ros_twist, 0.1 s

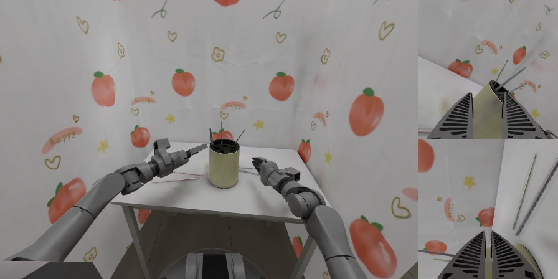R 442 -202 127, 96 21 -20, -19 -8 -98, 11. L 438 64 192, 74 -66 -11, -45 -61 66, 63. Base. Camera -241 25 594, 89 -1 -46, 0 -100 0

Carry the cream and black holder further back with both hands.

right_twist: {linear: {x: -0.013, y: 0.127, z: 0.017}, angular: {x: 0.12, y: -0.13, z: 0.29}}
right_gripper: {position: 0.010}
left_twist: {linear: {x: 0.048, y: 0.054, z: -0.082}, angular: {x: -0.71, y: 0.50, z: 0.50}}
left_gripper: {position: 0.065}
cmd_vel: {linear: {x: 0.000, y: 0.000}, angular: {z: 0.00}}
